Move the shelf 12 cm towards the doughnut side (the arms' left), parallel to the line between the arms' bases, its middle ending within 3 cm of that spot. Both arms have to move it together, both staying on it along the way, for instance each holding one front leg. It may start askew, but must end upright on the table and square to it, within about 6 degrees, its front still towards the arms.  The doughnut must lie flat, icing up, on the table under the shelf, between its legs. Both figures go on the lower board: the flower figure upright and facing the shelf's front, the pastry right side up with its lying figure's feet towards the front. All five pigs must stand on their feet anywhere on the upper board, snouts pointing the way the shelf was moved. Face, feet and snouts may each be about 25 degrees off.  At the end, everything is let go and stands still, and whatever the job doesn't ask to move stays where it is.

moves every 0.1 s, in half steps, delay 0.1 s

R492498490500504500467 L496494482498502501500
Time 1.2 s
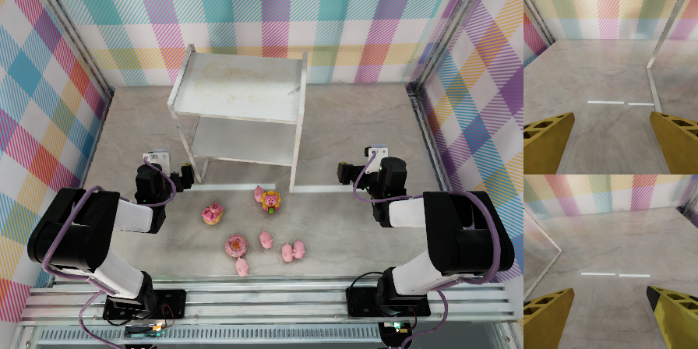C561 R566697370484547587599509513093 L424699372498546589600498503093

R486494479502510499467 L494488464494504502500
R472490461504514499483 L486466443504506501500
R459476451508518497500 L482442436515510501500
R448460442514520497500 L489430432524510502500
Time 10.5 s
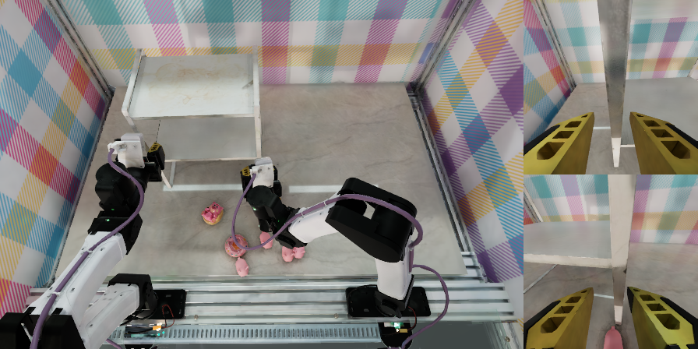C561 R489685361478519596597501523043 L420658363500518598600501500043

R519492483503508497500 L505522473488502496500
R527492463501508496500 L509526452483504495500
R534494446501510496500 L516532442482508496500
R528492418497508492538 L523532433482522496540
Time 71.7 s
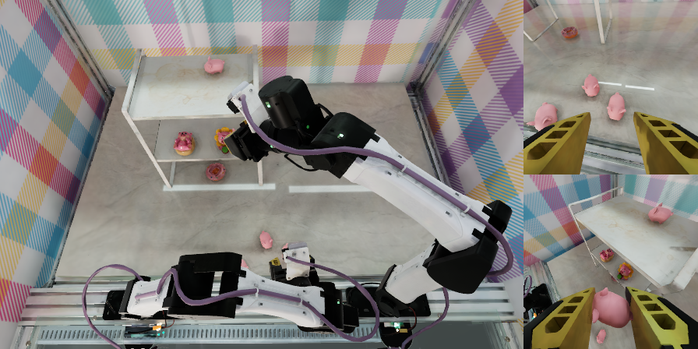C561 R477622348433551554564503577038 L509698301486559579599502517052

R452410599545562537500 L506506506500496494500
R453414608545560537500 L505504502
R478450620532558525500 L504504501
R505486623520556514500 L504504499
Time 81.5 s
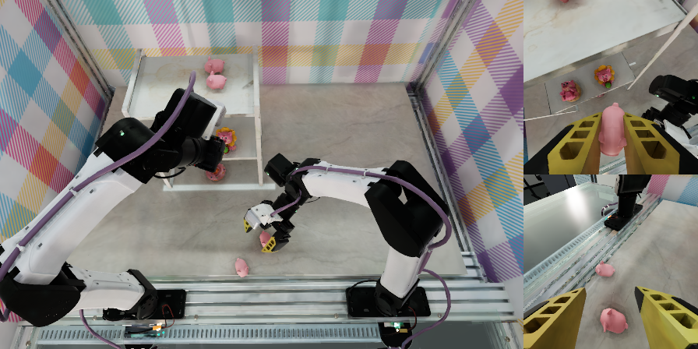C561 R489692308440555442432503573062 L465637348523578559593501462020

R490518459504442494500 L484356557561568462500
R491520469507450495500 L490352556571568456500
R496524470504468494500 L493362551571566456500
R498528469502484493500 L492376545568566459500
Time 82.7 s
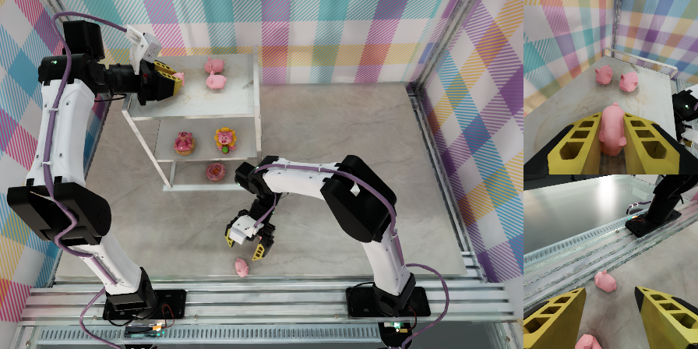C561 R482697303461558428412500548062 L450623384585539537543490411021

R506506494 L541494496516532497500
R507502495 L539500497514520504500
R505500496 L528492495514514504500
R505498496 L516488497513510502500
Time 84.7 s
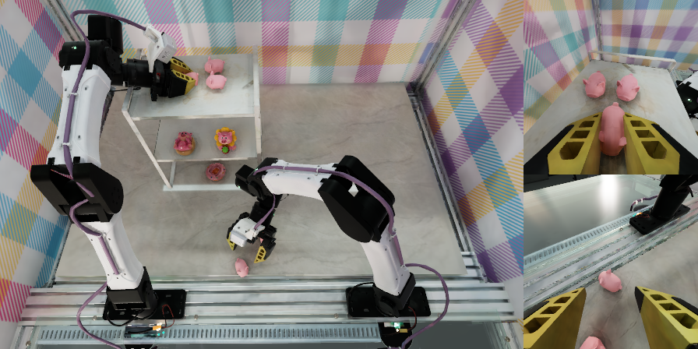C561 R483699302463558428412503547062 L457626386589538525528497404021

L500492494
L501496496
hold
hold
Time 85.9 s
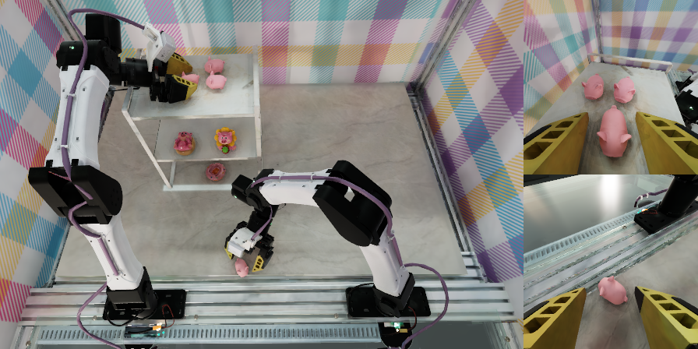C561 R481704296464559428411503546062 L457624385589538525528497404058

R480536490499502503500
R485522499499502504494 L493490498502502493500
R488512502499502504494 L489476493504504486500
R487506505499504504488 L473466490504502482500
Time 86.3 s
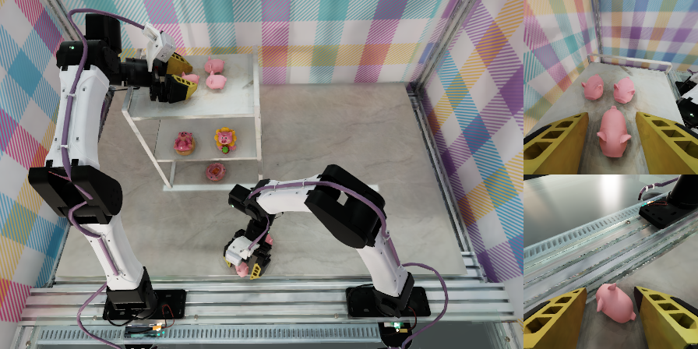C561 R480709294465559427411504546057 L457624385590536524527497404058

R487504505499502504488 L460458489505500479500
R487504505499502504488 L440454485502488487500
R489504504499502504488 L433450477501476496500
R489502504499502504488 L443446446495462510500
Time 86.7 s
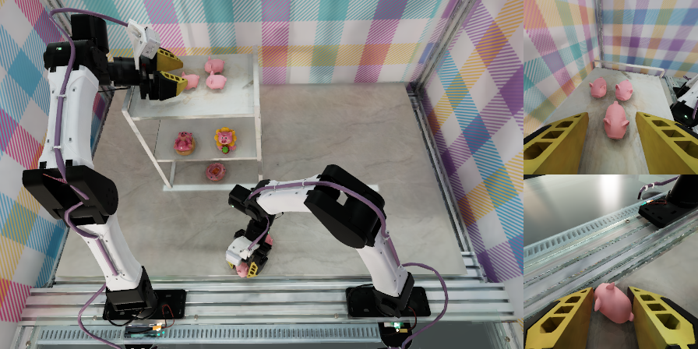C561 R480710294464559428412504547039 L450619384591530529532495405058

R491500503499502504488 L454446423490448520500
R492498503499500504488 L460468398489444529500
R496498501499500503488 L454494387486440532500
R498498501501500502494 L447534391480442533500
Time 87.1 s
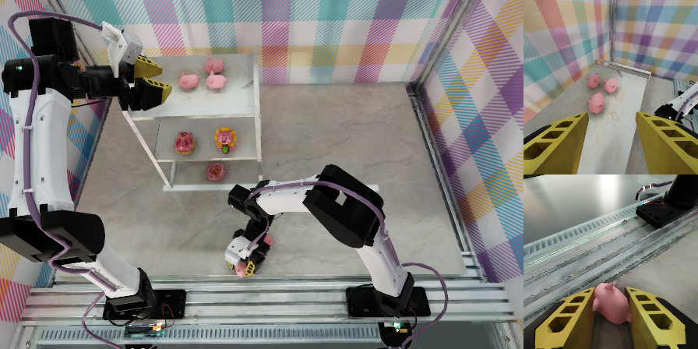C561 R479710294463558428412503547035 L445611365579540546552497415058

R498498501501500502494 L440560402476442534500
R505484496499500498494 L438576426481450524500
R512472492495500493504 L438578443489456517500
R518440496495500491500 L444572462499466504500
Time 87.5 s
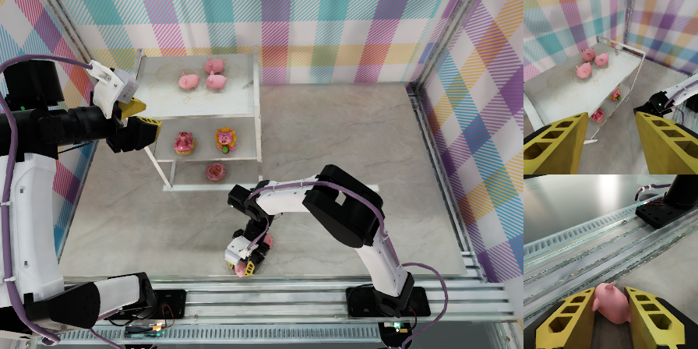C561 R479710294463558428412503547035 L441618349564552557568498426058

R521408499495498491500 L453556480510474499500
R508392512500500500500 L459544493510480499500
R498384524508500510500 L467534497506488500500
R498410520508500512500 L479514505504494501500
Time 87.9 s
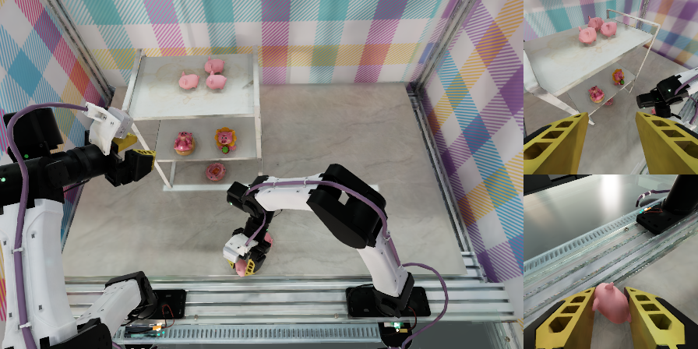C561 R479702294465558426412507547035 L434630341555553564577496437058

R505438515507500508500 L486504509
R512460509 L491496512507500502500
R509466507 L491496512507500502500
R507466508504498505500 L491496512508500504500
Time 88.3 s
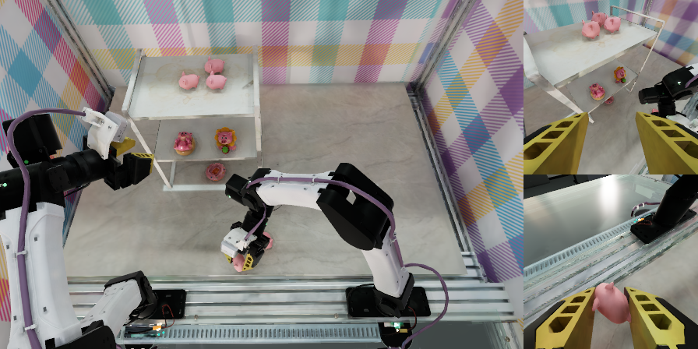C561 R479698295464558427412506547034 L433631341555553565578495438058

R507466508504498505500 L493498509505500502500
R505468507504500505500 L496500506
R502474506506500504500 L496500506
R501486502 L499502503
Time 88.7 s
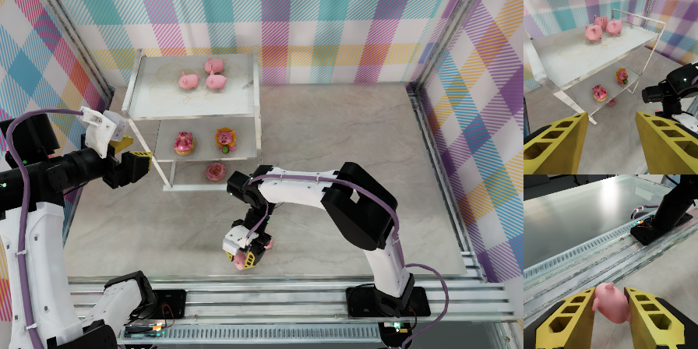C561 R479694296463558427412503547034 L432630341554551566578498438058

hold
R501506502
R501508502
R501508502
R501508502
R501508502
R501508502
R501506502
R500506500
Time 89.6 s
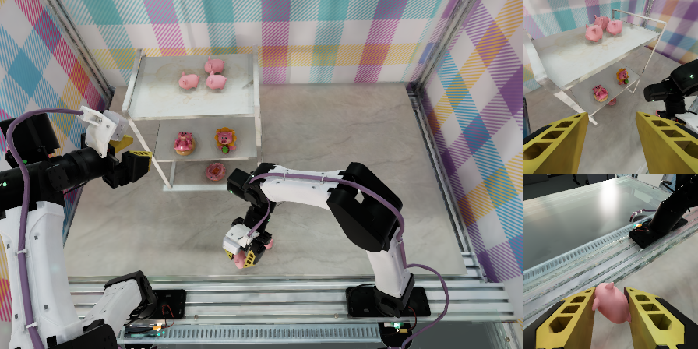C561 R480693296463558428412502547034 L432630342554551566578498438058

R498506501
R498504501
R498504501
R492486513497512497508
R485466524494524496500
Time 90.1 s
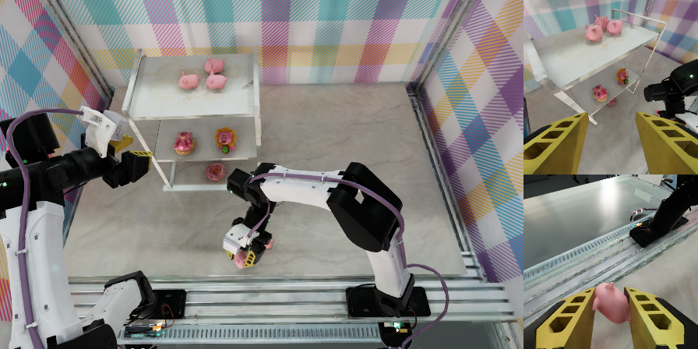C561 R480693296463559428412503547034 L432630342554551566578498438058

R478436546492540496500
R471406561494550500500
R464370578496562506500
R459348589495570510500
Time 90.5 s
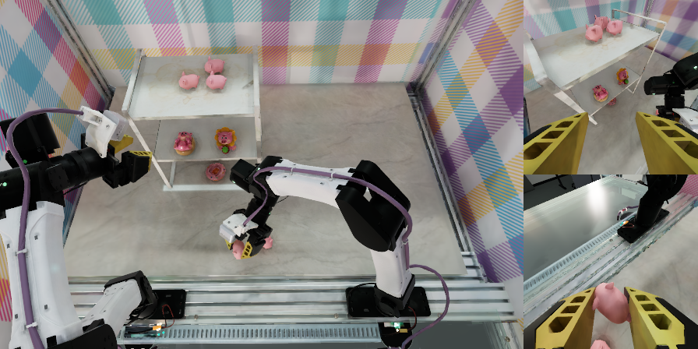C561 R478685304451559435424508565034 L432630342554551566578498438058

R460344592496574512500
R462348596496576512500
R466356597496578512500
R467360599498578511500
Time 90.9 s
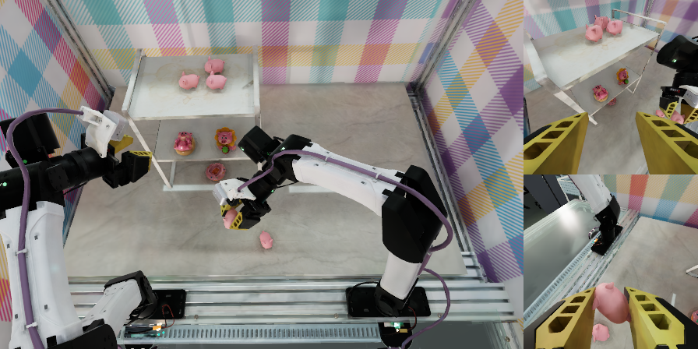C561 R473664316430556456452508587034 L432630342554551566578498438058

R469362600500580513500
R471360604503580514500
R473362605505582515500
R476362606508582516500
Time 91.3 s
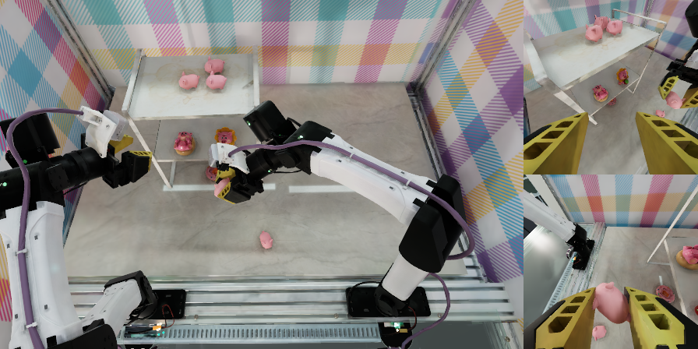C561 R470650327420556480482509598034 L432630342554551566578498438058

R472360607512582521500
R468356609515582524500
R457362606520578533500
R447374610523576541500
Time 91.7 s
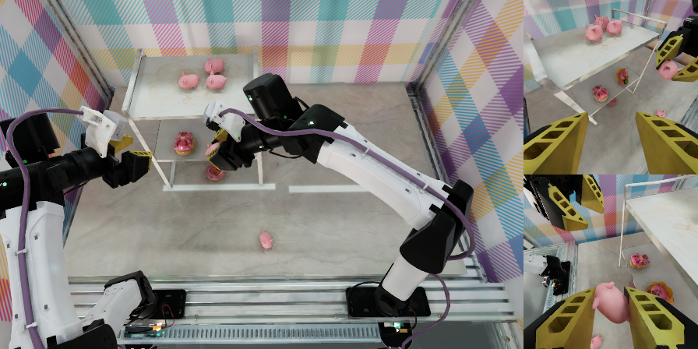C561 R467632341416552514519505598034 L432630342554551566578498438058

R444414611520574540500
R442436613520576538500
R444454606519572529500
R448460599517570526500
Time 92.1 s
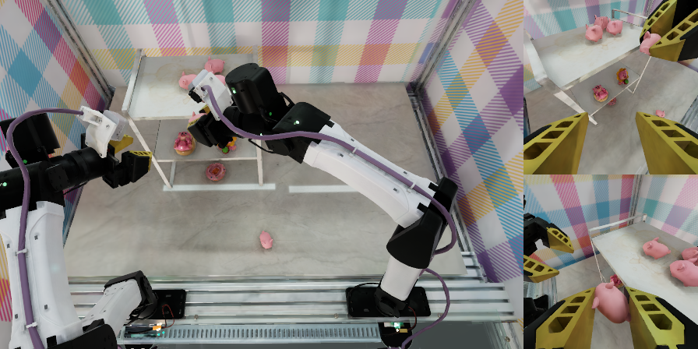C561 R459624353420542543548501588034 L432630342554551566578498438058

R451476583512560515500
R454494567507550508500
R464508549499532503500
R473524533492520496500
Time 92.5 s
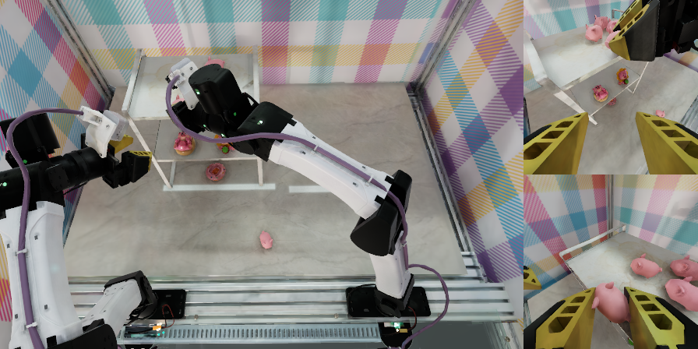C561 R449624364433538563568499573034 L432630342554551566578498438058

R483514525496512499500
R486502520499510504500
R491496516502508506500
R491492516503508508500
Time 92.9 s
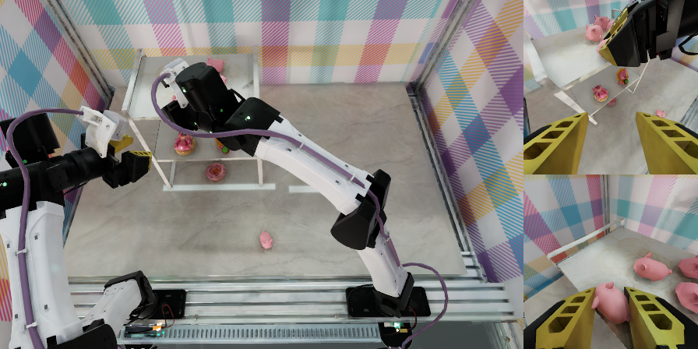C561 R447626366435543563569499572034 L432630342554551566578498438058

R491492516505508507500
R491494516505508507500
R491494516505508509500
R491494516505508509500
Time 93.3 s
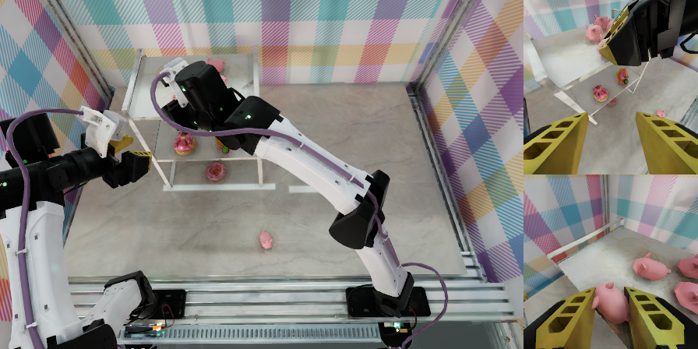C561 R447626365436543563569499572034 L432630342554551566578498438058

R491494516505508509500
R489494512505506507500
R490496508504504505500
R493494505
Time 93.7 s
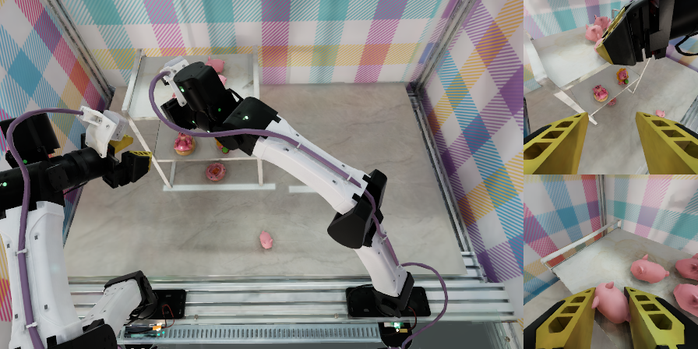C561 R447626368437541566572499569034 L432630342554551566578498438058

R496490499
R497492497
R498492494
R498494494
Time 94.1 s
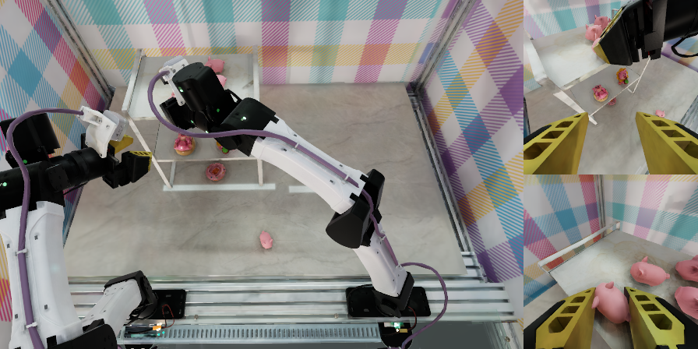C561 R446626368437540567573499569034 L432630342554551566578498438058

R499494496
R501496497
R501498497
hold
hold
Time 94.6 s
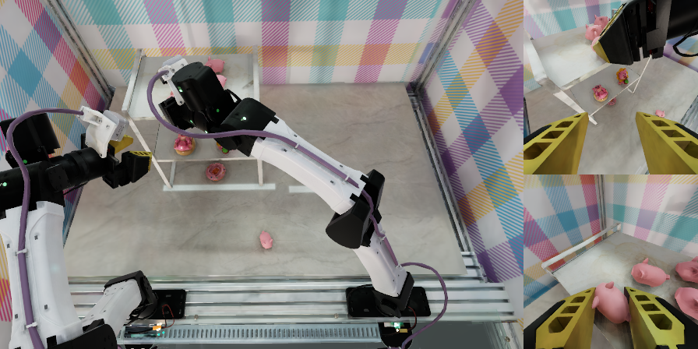C561 R446625368437539567572500569034 L432630342554551566578498438058

R502500499500498500533
R502502499500498500533
R502502499500498500517
hold
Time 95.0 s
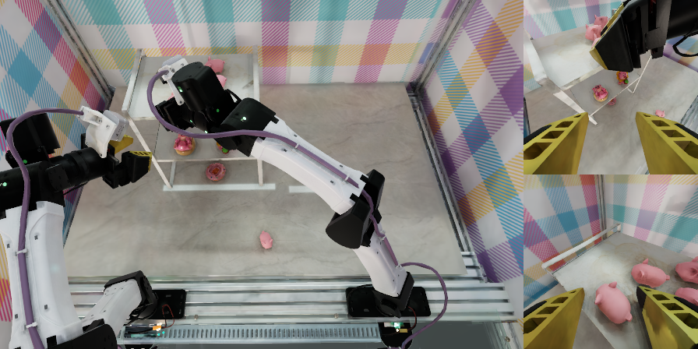C561 R446625368437539567572500569067 L432630342554551566578498438058

hold
R503492497
R505468496508498510500
R508444493515500518500
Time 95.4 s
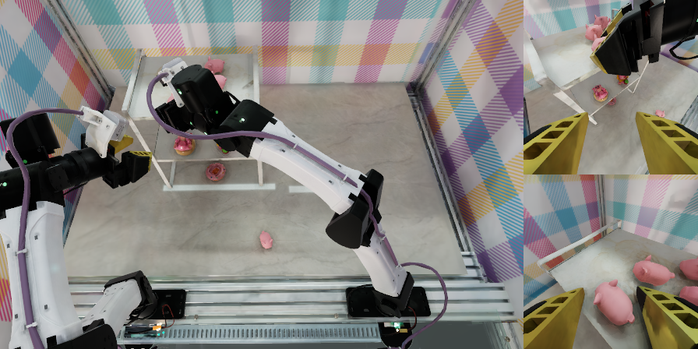C561 R446627368437540567572499569067 L432630342554551566578498438058

R517432483518500521500
R524420472521498522500
R533424450519488517500
R542430432515480514500
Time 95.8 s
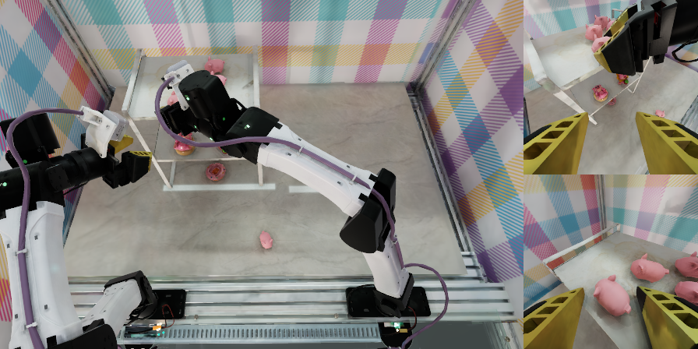C561 R448626366435534568572501569067 L432630342554551566578498438058

R563464408502462499500
R575494389492446488500
R582510391487436481500
R583524399487434475500
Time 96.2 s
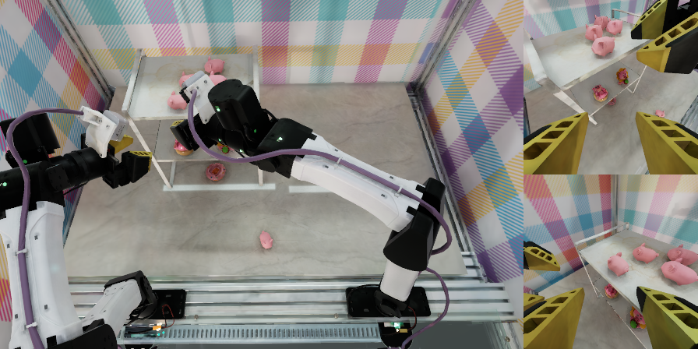C561 R460622350423536553557501582067 L432630342554551566578498438058

R586548413495432479500
R585572411501426485500
R591598415502424489500
R592596423504422494500
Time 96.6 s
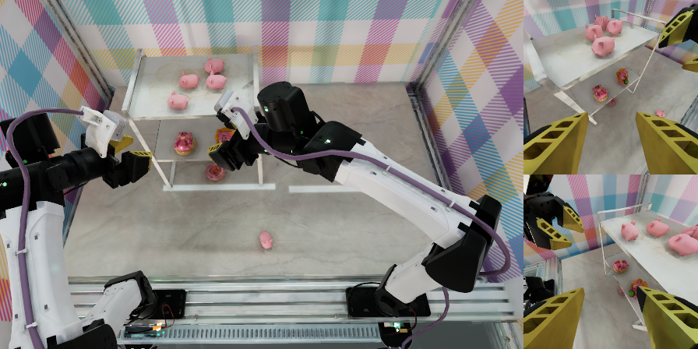C561 R474631342416545531535500594067 L432630342554551566578498438058

R586590430507424502500
R581588434510424505500
R571594431510428509500
R565598431508430510500
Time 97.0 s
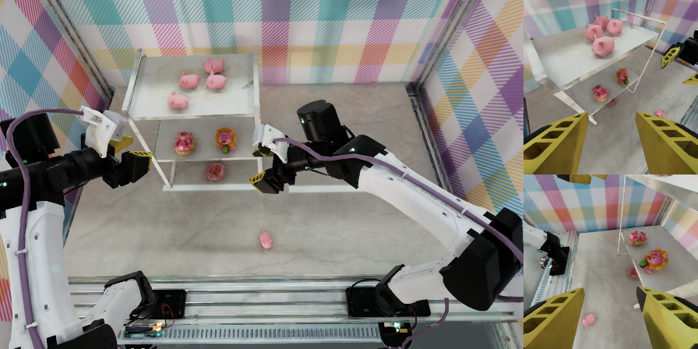C561 R492652336413549502503500600067 L432630342554551566578498438058

R553602428506434511500
R544602432504436511500
R531618432497440510500
R527628431492444507500
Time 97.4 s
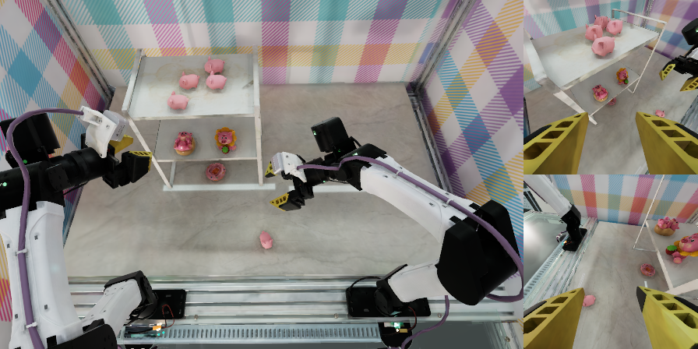C561 R499666330413547484479493597067 L432630342554551566578498438058

R520622429487448507500
R515612433486452509500
R505596441484462508500
R498584446479470507500
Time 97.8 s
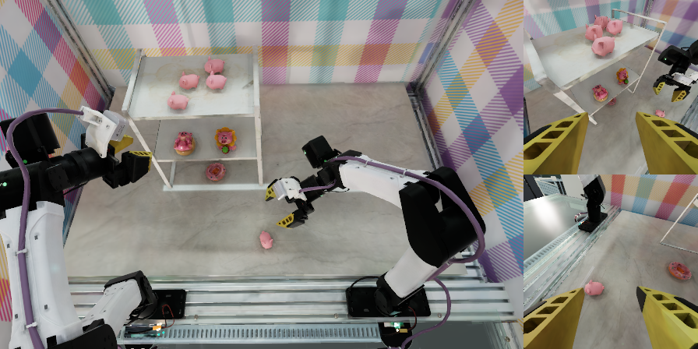C561 R501690325420548463454492589067 L432630342554551566578498438058

R493554450476482504500
R488534449475488502500
R491512456478494504500
R497504467478496504500
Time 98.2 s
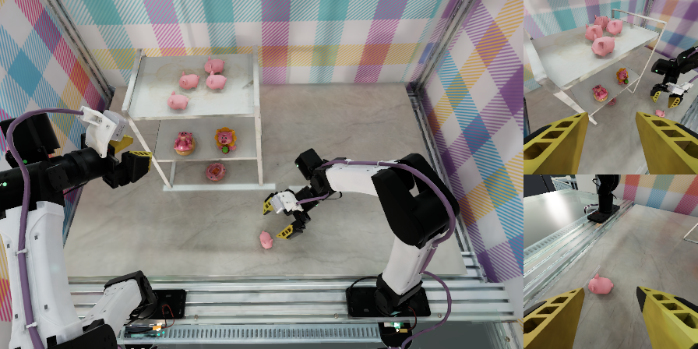C561 R500697320423547456448493585067 L432630342554551566578498438058

R501502474477498502500
R501500474477498500500
R503500473477500500500
R503502473477500500500
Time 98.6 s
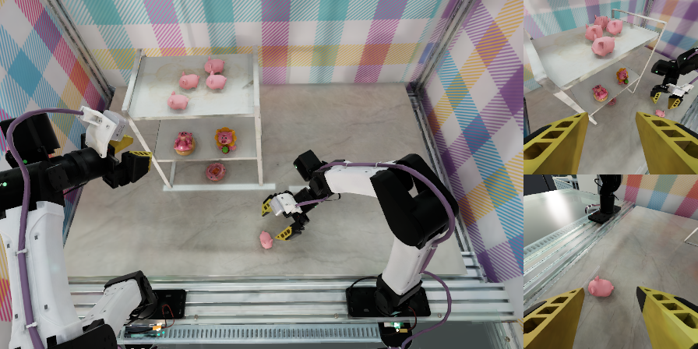C561 R499697320423546456448493585067 L432630342554551566578498438058

R504502475478500497500
R503502480482498498500
R505500483486500496500
R505498490490500497500
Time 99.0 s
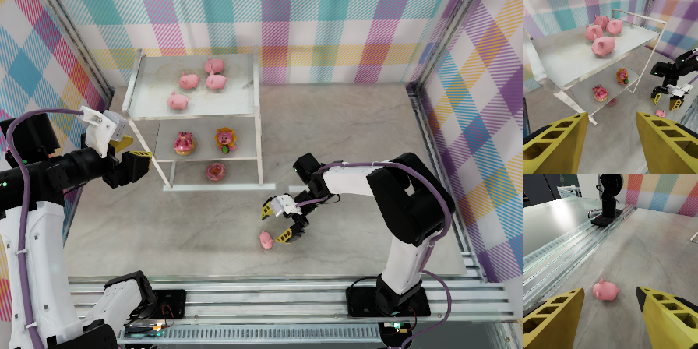C561 R499698318423542452447499585067 L432630342554551566578498438058

R502496495
hold
hold
hold
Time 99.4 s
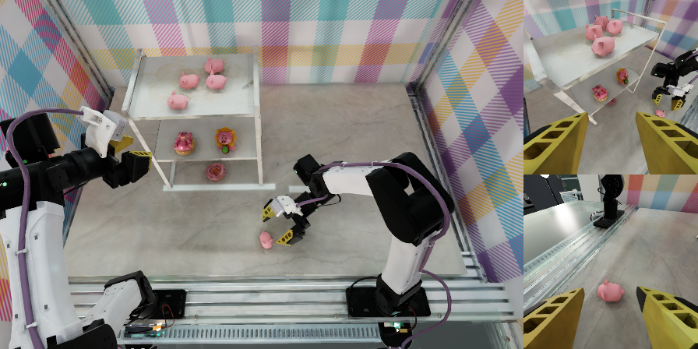C561 R500698317423542451447503585067 L432630342554551566578497438058

R499498504
R499498504
R499498504
R498498505
R498498505
R498498505
R474516509508502504500
R451534513513504508500
R448550503511504507500
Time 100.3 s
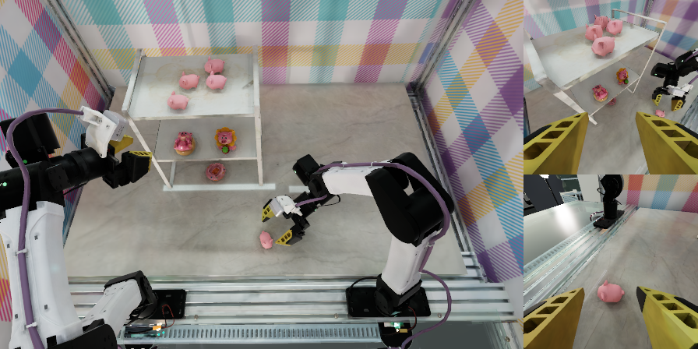C561 R497698317423541452447500585067 L432630342554551566578497438058

R461564490505502502500
R479558488499502498500
R490550489499502496500
R496534495501502497494
